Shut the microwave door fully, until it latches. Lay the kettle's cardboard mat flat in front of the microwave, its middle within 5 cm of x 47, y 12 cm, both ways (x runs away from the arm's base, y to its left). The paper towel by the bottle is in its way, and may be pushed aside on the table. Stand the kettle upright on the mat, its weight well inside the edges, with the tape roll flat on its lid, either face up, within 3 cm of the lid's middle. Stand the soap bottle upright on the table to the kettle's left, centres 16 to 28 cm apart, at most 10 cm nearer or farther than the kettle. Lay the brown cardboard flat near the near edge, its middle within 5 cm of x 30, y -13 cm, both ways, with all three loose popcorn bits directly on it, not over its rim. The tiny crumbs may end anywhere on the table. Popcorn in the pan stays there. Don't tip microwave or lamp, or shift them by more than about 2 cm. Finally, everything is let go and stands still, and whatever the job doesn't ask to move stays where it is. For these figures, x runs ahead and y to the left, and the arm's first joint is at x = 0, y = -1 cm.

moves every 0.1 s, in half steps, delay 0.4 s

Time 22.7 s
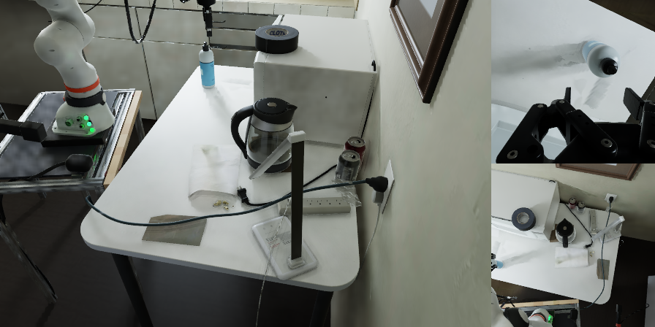C540 R459636619500600503486497599070e369529549

R492502312498502504500
R492502316500502504500
R492502320500502504500
R494502324502502504500
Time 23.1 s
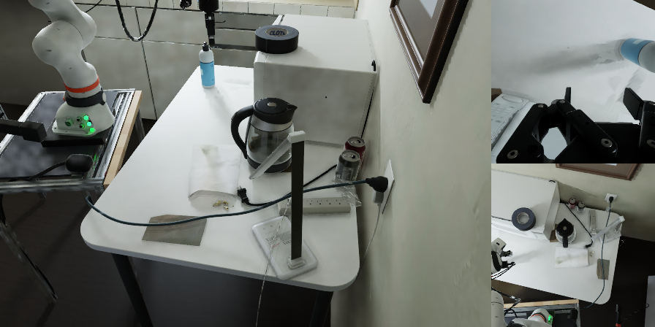C540 R464634590500600501489499599069e358527547

R496502324502502504500
R502504326500502506500
R508504326500502506500
R520504330500502506500
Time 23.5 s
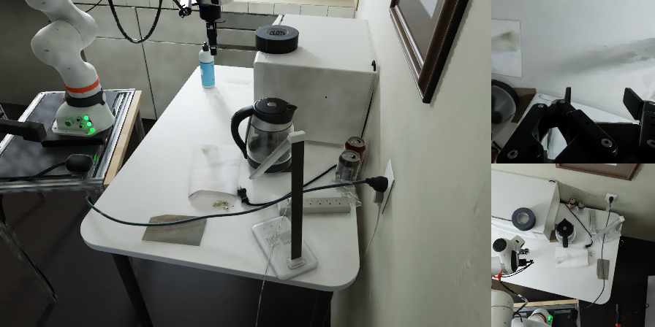C540 R467633563501600500491500600069e354527545

R536506336500500506500
R558508343502500506500
R576512349502500508500
R598518361504500508500
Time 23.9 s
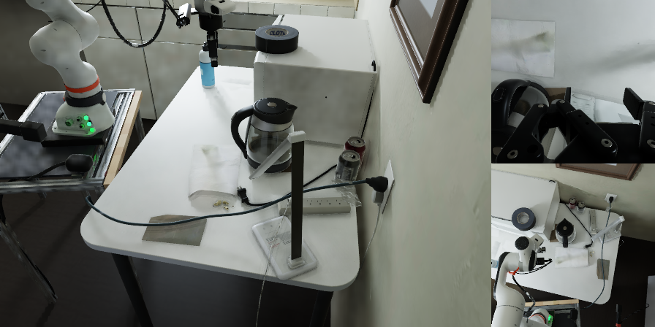C540 R470631536502600500495500600069e355526542

R613522373504500510500
R603542401504500510500
R587560425504498510500
R554556457504496508500
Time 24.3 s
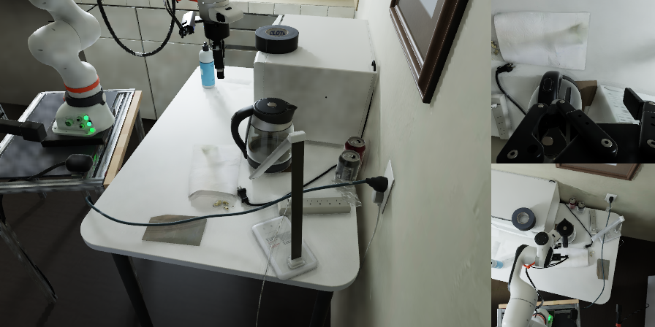C540 R478629511504600499498501600069e363527536

R528540478504496508500
R510520492504496506500
R502506496504496504500
R494504498504496504500
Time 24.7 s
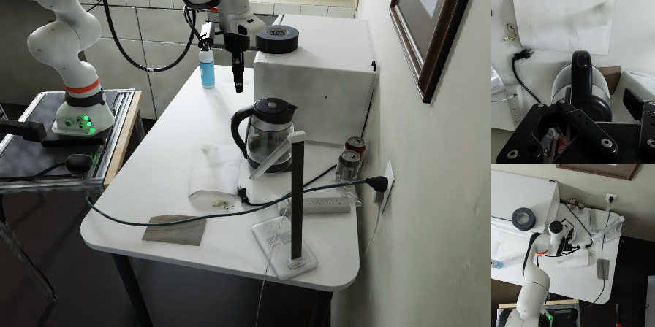C540 R493633496502600499500501600069e378531528

R492506500504496506500
R490508500504496506500
R488508500504496506500
R490510500504496506500
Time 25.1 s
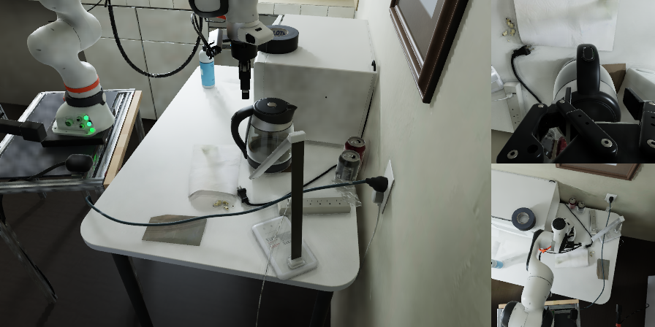C540 R496636494502600499500501600069e383534525

R488510500504496506500
R488510500504496506500
R488510500504496506500
R488510500504496506500
R488510500504496506500
R492508500504496504500
R496506502
R500504504
R502502506
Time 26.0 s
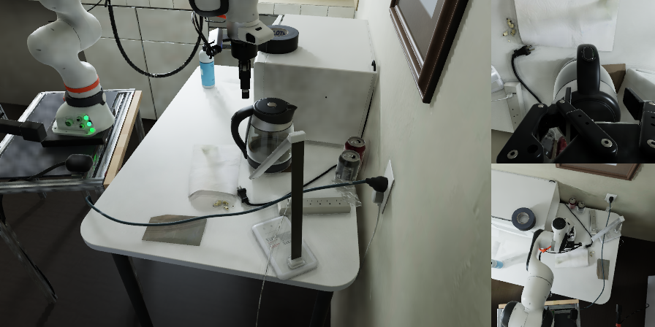C540 R496636494501600499499501600069e383534525

R504502508
R502502508
R502502506
R502500506
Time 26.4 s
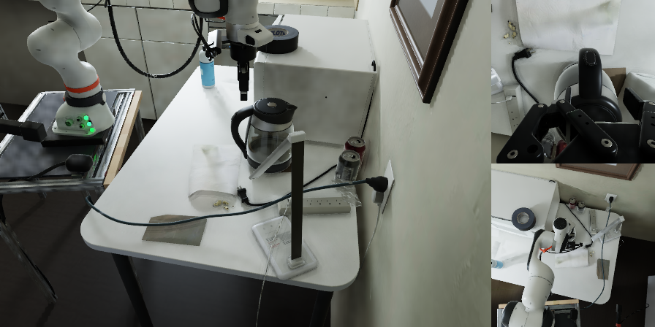C540 R495637493500600500498500600069e383534525

R502500504
R502500504
R502500504
R510520502
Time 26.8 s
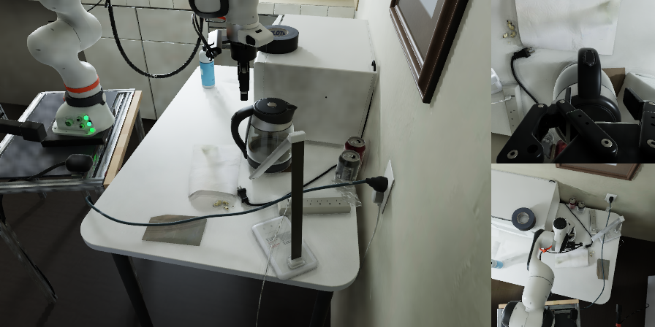C540 R495637494499600500498500600069e384534525

R518536498
R518562498
R516580498
R514592496
R510594498
R504578498
R500560498
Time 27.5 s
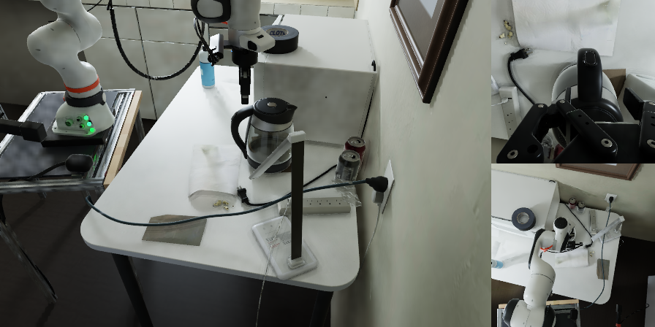C540 R496642494498600501498499600069e386535523

R498542496494500496500
R496534496494500496500
R496522496494502496500
R496514496494502496500
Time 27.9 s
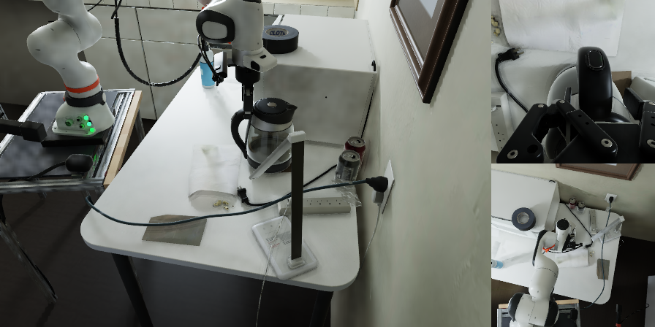C540 R497655494498600503498497600069e392539521

R496506496494502496500
R496504494494502496500
R494504496494502496500
R494504496494502496500
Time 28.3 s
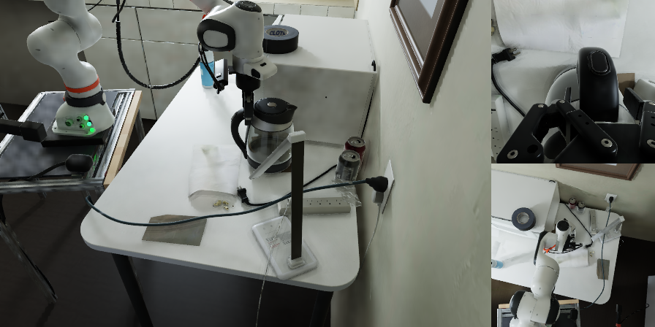C540 R498659494498600503497497600069e394540520

R494504496494502496500
R494504496494502498500
R494504496494502498500
R492502498
R494500498
R496500498
R496500498
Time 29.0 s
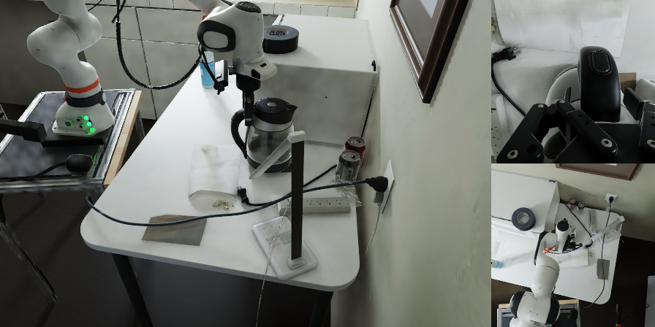C540 R498660494498600502497497600069e394540520

R496500498
R496500498
R496500498
R494500500
R494498500
R494496502
R494494502
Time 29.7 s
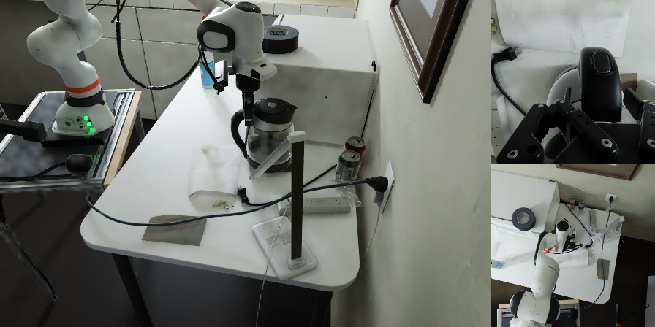C540 R498660493498600502497498600069e394540520

R496494502
R496494502
R496494500
R496494502
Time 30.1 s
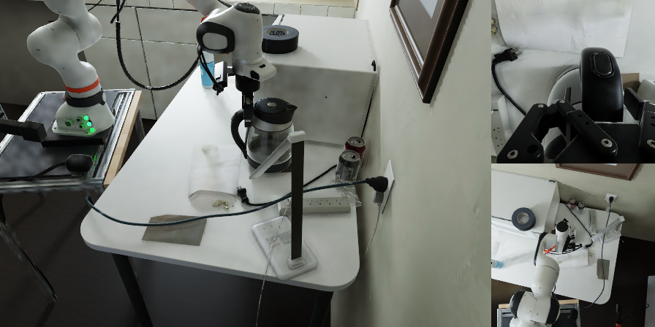C540 R498661493499600501498499600069e394540520

R496494502
R496494502500500498460
R496494502500500498460
R494494502500500500460
R494492502500500500460
R496472502500500500460
R498452502500500500460
R498420502500500500460
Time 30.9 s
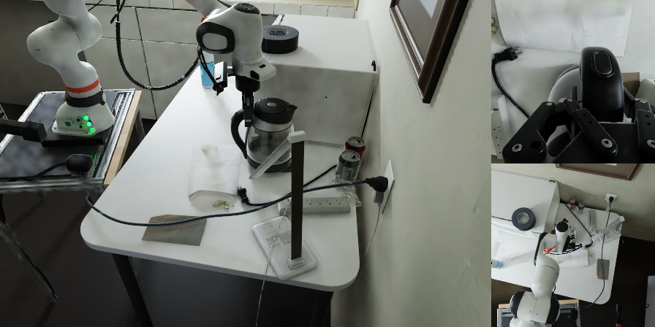C540 R498661493499600501498499600051e394540520

R498386502500500500460
R496356504
R502332504
R474344516500500492490
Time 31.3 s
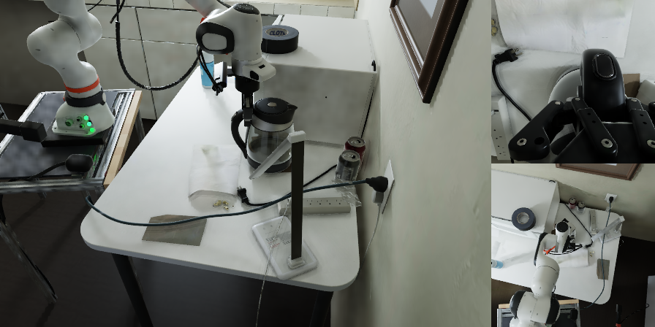C540 R497661493499600501498499600041e393540520

R444364527502500492490
R406402541502498492490
R375434549502498494490
R357452552502496494490
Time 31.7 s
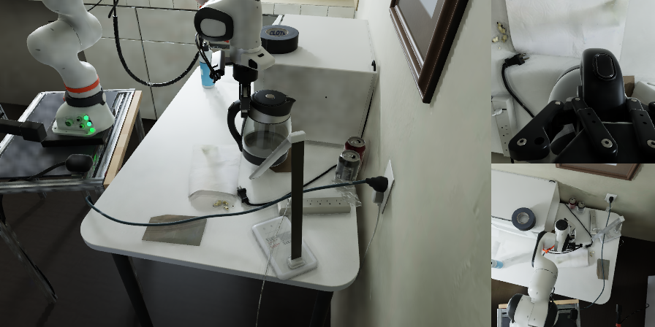C540 R495650493496600500499500600041e389537522

R353458554502496492490
R365458563500496490490
R375454571500496488490
R397452591498492486490
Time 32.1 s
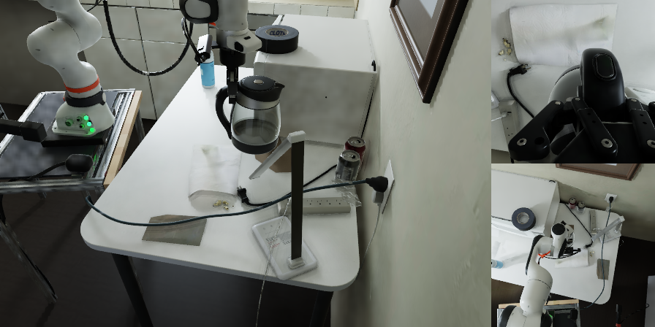C540 R483642497495600500499500600041e377531528

R415452611498490484490
R445450629500488484490
R466450640500488484490
R494450642500490484490
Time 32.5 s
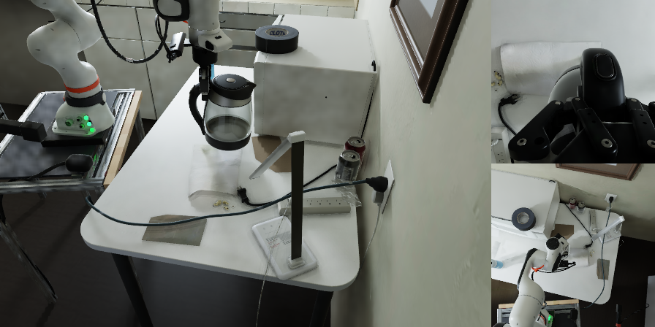C540 R462644505492600501499499600041e361527536

R512452644500490484490
R528454642500490486490
R538456642502488486490
R546458643502488486490
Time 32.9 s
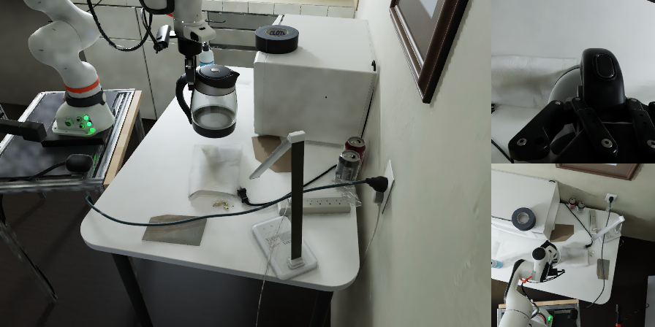C540 R450644523493600501493499600041e348526543

R554460645504488488490
R564462647504488490490
R574466651506486492490
R584468651508486492490
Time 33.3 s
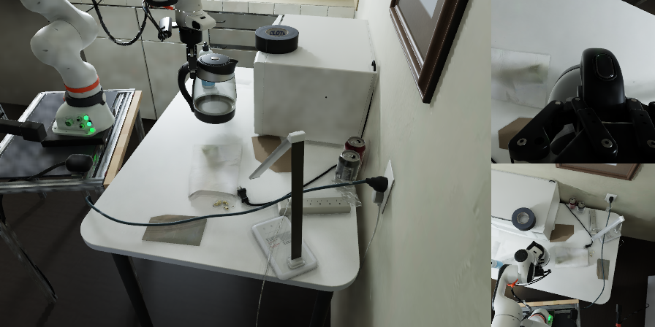C540 R450644544495600499486501599041e344527545

R588472651508486494490
R592474649506484494490
R596476647506484494490
R598476649506484494490
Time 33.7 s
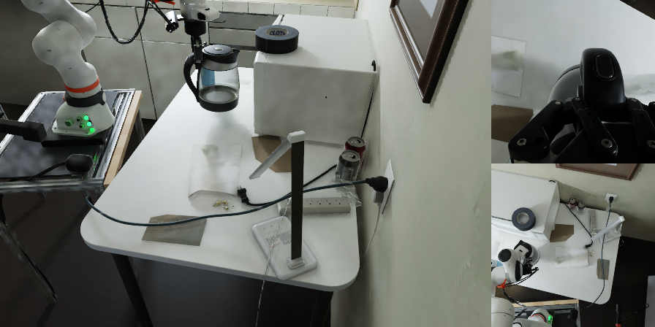C540 R453644563496600497479502598041e348527546

R598478651506484494490
R596478653506484494490
R596478653506484496490
R588484641506488496490
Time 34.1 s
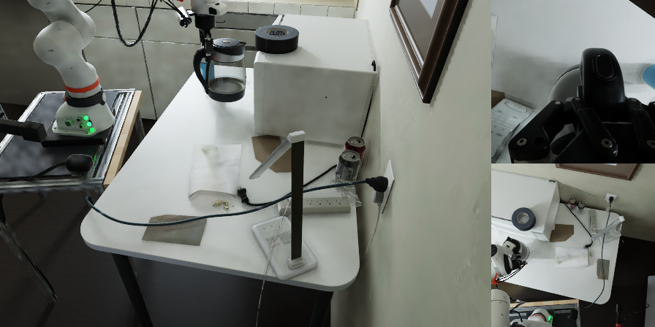C540 R460646583497600498471501596041e361527546

R583492625506490498490
R565504587504494498490
R551510557
R540506530
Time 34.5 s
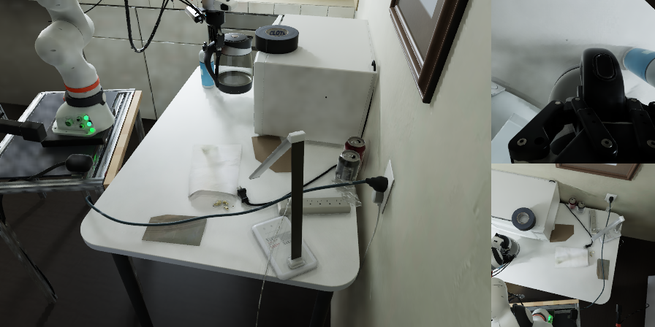C540 R468649602498600498463501593041e377531546

R536498520
R536486518502500492490
R536478518502500492490
R536478518502500492490
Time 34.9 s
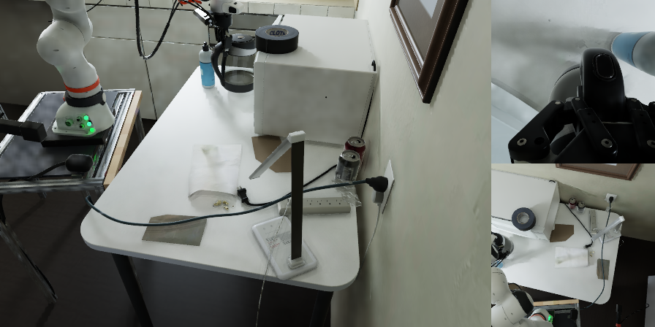C540 R473656613497600499459499591041e389536547

R532484518502500492490
R532490518502500494490
R528496516502500494490
R526500514
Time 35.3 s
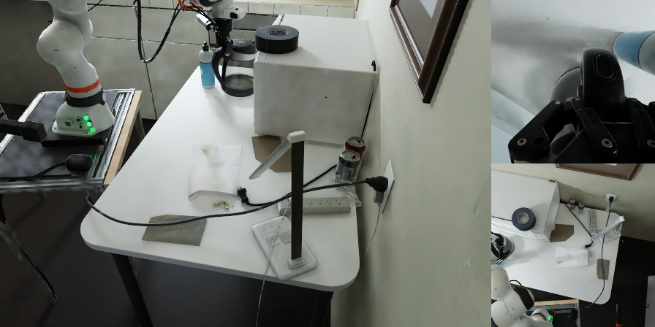C540 R474660613496600499459499591041e393538547

R524506514
R522504514
R520500512
R518496512
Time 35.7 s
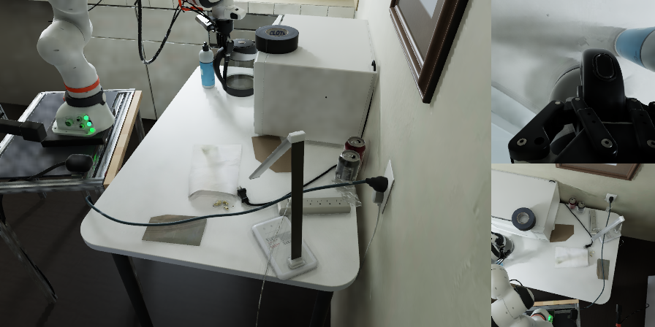C540 R475661614498600499459500591041e393539548

R518496512
R518496512
R518496512
R518496512
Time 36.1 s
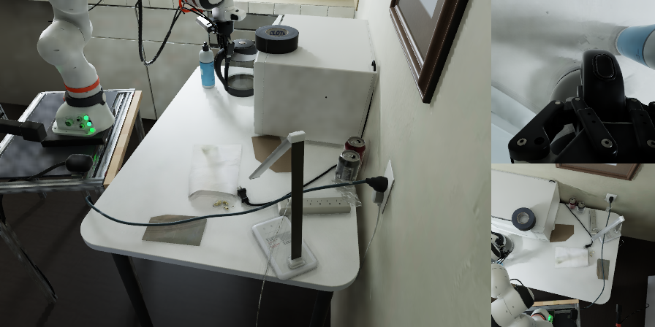C540 R475662614498600499459500591041e394539548

R516496510
R514496508
R512496508
R510496506
R510496506
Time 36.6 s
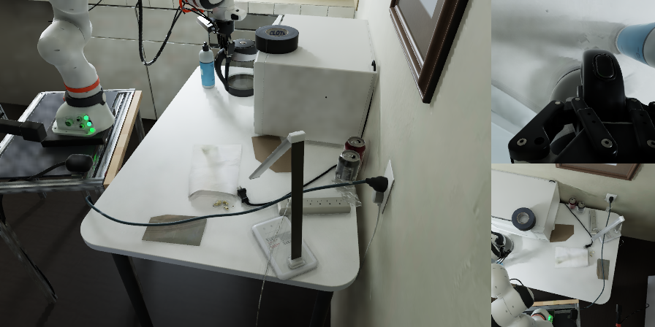C540 R476662615499600499459500591041e394539548

R504498502500500500529
R500500500500500500529
R500470500500500500529
R498442498500500500521
R494392494498500502512
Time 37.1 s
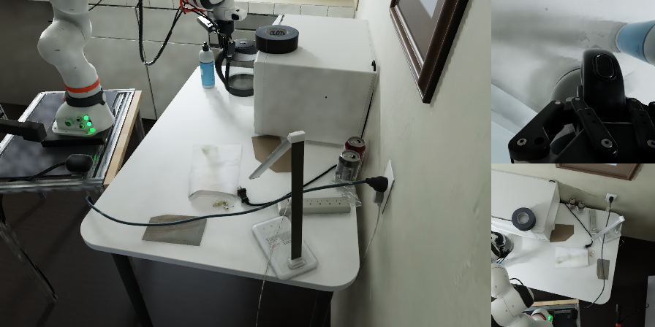C540 R476662615499600500459500591041e395539548

R484350488
R463352444498490506500
R445370399498482506500
R428426351498476506500
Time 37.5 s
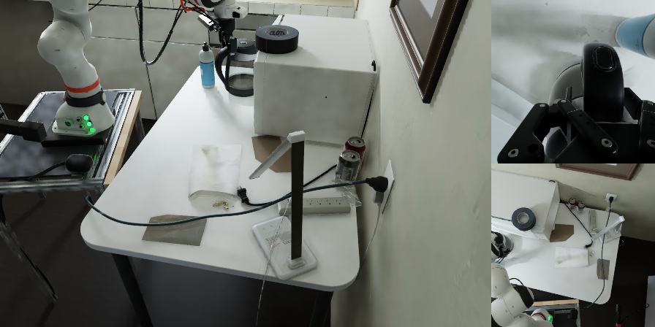C540 R478659616501600500459500591068e393539548

R416476323498474504500
R404510309496472504500
R402524307498470502500
R406526311498470500500
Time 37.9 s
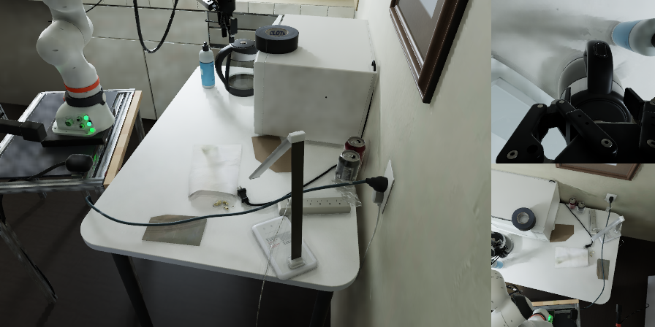C540 R478639610501600501456500590070e382533547

R408524315500470500500
R414522317500470498500
R418524321502470498500
R424526323504470498500
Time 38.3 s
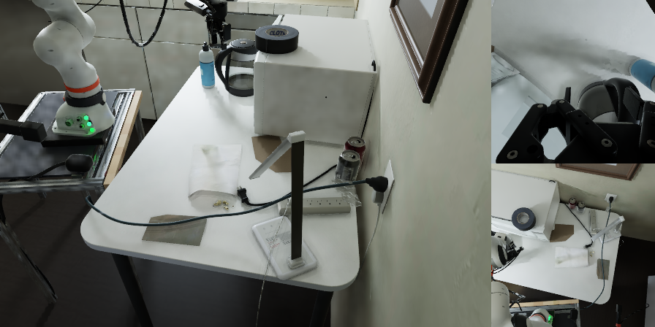C540 R470638585499600499444500583070e365528545

R430530327504470498500
R436532329504470498500
R442534331502470498500
R448538329502470498500
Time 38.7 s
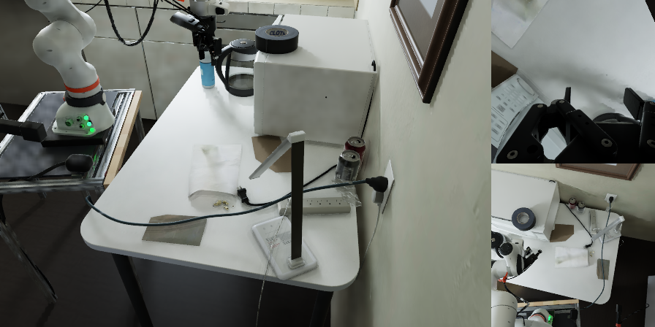C540 R461641557498600498433500574070e352526543

R454540329500470500500
R462542330500468500500
R468546332502468500500
R476552334502468502500
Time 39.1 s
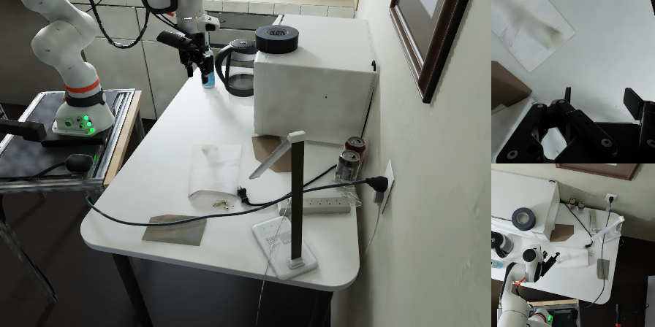C540 R454646530499600499423500564070e347526540

R480556332502468502500
R488556328502468504500
R492556326502468504500
R494556324502468504500
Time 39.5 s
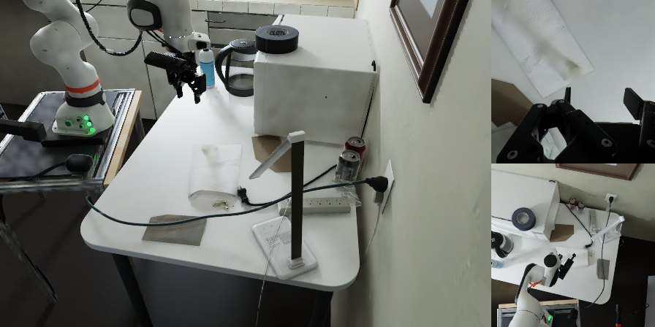C540 R449650504501600499415501553070e349526536

R496556322502468504500
R498556324502468502500
R500556326504470502500
R500558326504470502500
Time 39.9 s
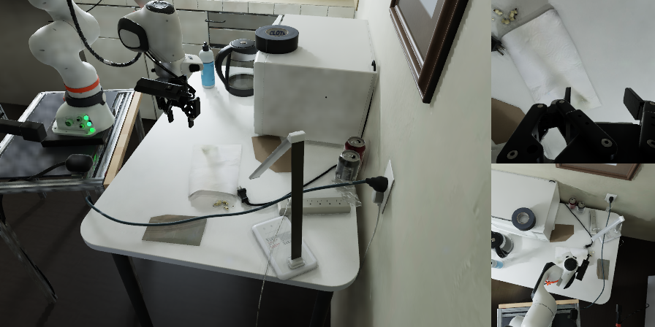C540 R446657478501600499408501540070e358527529

R500560326504470502500
R502576346506474502500
R503592368506476502500
R507606414508482500500
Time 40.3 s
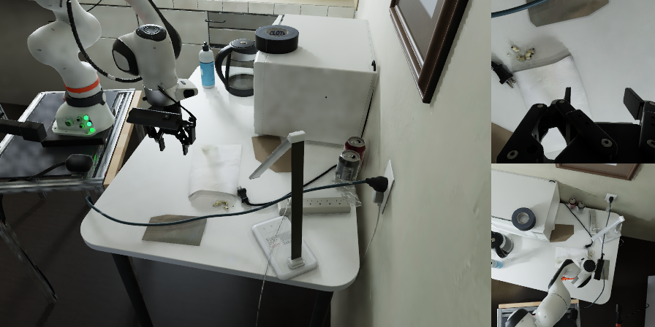C540 R444663452500600498403500526070e371531520

R511614450508488500500
R514586478506494498500
R514554494506496496500
R514522500506498494500
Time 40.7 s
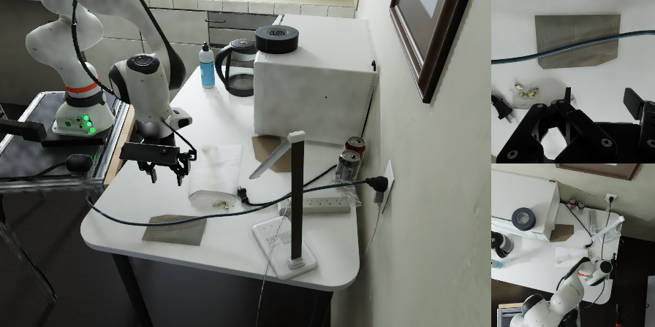C540 R442672429498600497401499514070e384539509

R512504502506498494500
R508498502506498494500
R504500504506498494500
R502502508506500494500
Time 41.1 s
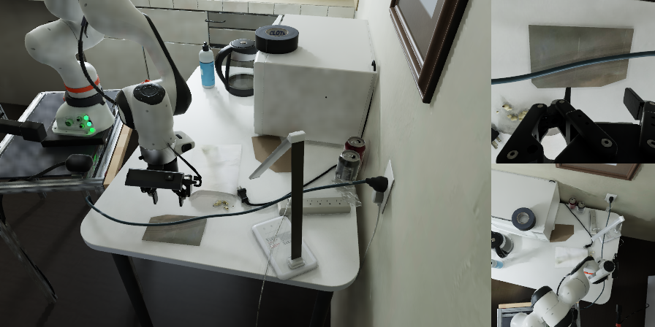C540 R442684424496600497401497511070e391546502

R502504508506500494500
R502504510506500494500
R504504490506500494470
R506504472506500494470
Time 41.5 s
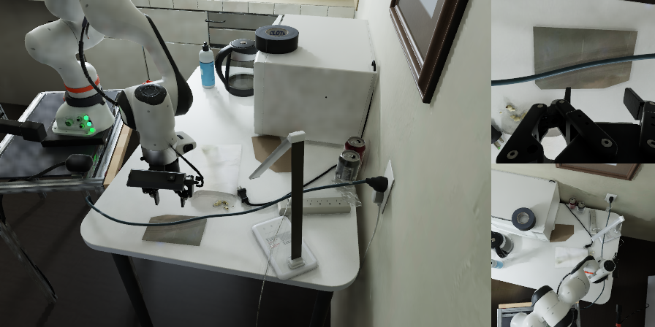C540 R443684423497600497401497510070e392547502

R509506444506500494473
R511512424508500494483
R511516422510500494493
R513540432510498494500
R515564444510498494500
